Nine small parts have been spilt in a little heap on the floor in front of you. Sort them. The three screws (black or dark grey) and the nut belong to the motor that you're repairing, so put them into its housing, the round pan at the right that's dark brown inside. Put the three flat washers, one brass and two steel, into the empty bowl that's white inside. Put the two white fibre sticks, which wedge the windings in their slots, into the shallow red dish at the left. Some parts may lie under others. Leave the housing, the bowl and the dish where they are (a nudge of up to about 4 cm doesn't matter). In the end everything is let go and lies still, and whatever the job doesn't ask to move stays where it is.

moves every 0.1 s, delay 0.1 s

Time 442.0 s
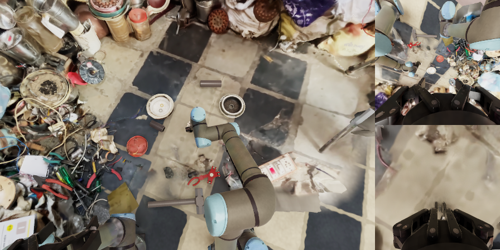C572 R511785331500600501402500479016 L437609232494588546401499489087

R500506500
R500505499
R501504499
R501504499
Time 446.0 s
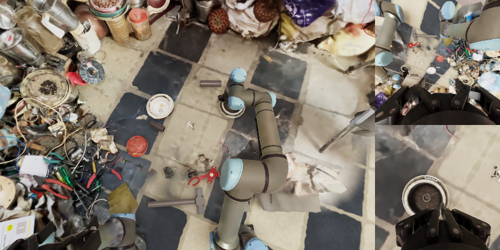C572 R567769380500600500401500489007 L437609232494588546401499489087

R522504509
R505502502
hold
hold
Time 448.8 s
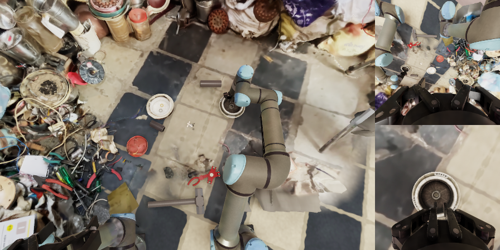C572 R567767379500600500401500490020 L437609232494588546401499489087

hold
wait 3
R484503495
R446511481500503500500
R399520457500505500500
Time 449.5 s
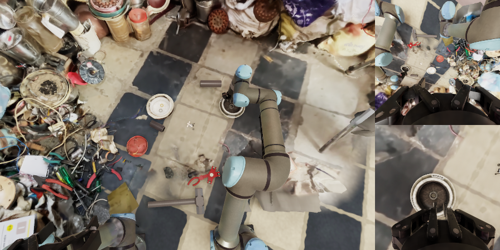C572 R561769377500600500400500490020 L437609232494588546401499489087

R369526434500507500500
R411518450500504500500
R418518443500505500500
R428516441500504500500
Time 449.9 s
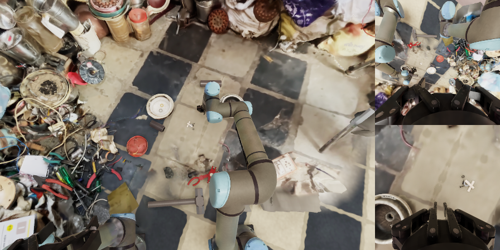C572 R526776358500600500400500497020 L437609232494588546401499489087

R426517435500505500500
R467507469
R492501492
hold
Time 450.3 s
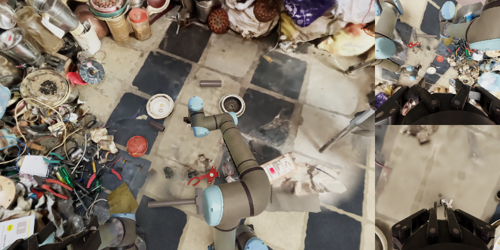C572 R508780342500600500400500501020 L437609232494588546401499489087

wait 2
R500501496500498500500
R500503492500496500500
R500505489500495500500
R499505490500495500500
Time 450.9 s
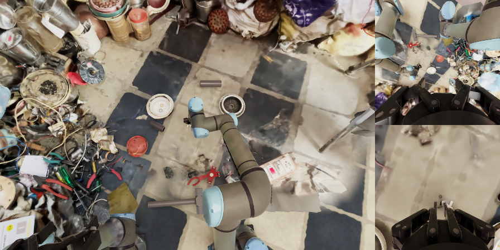C572 R508781340500600500400500498020 L437609232494588546401499489087

R499504491500496500500
R499503491500496500500
R499503492500497500500
R499503493500497500500
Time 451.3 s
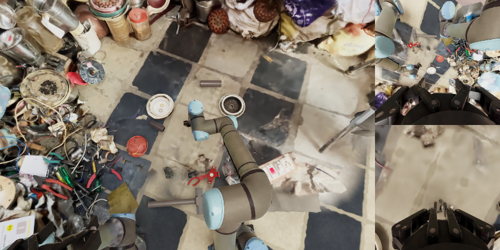C572 R508782337500600500400500493020 L437609232494588546401499489087

R499503494
R499502494500497500500
R499502495
R499501495
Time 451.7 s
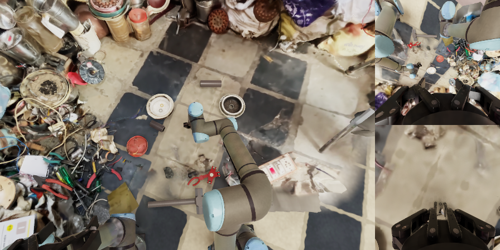C572 R508783335500600500401500490020 L437609232494588546401499489087

R499501496501499500500
R499502497
R500503499
R500504499
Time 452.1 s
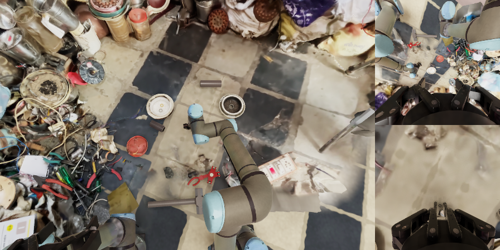C572 R508784334500600501401500489020 L437609232494588546401499489087

R500504499
R500505499
R500505499
R500506499
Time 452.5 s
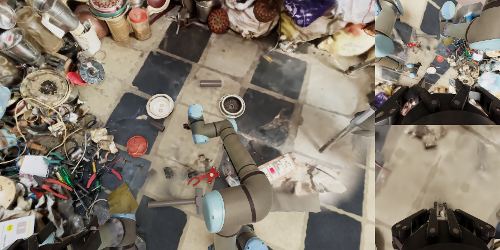C572 R508784334500600501401500489020 L437609232494588546401499489087

R500506499
R500506499
R500505499
R500505498
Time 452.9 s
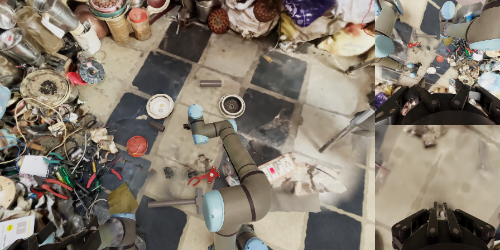C572 R508785335500600501401500489020 L437609232494588546401499489087

R500506498
R500505498
R500504499
R500503499
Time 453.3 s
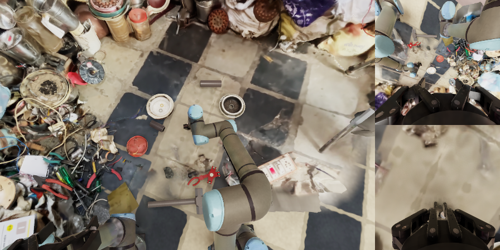C572 R508786334500600501401500489020 L437609232494588546401499489087

R500503499
R500502499
hold
hold
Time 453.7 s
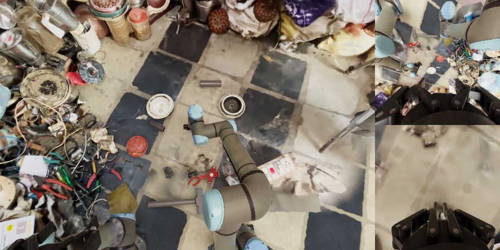C572 R508787334500600501401500489020 L437609232494588546401499489087

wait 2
R500500500499500500488
R500500500499500500488
R500500500500500500489
hold
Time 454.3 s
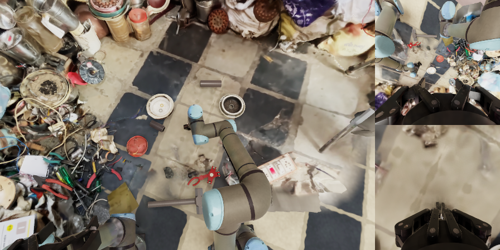C572 R508787334500600500401500489010 L437609232494588546401499489087

hold
hold
R500492500
R500485500
R508473505
